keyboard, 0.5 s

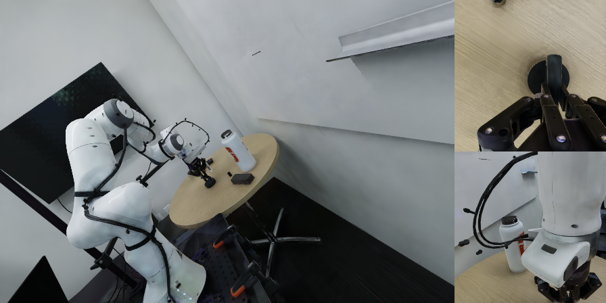R -478 482 1134, 0 100 0, -71 0 -70, 17. Camera 546, -23 34 91, 83 56 0

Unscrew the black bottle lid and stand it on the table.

> x17
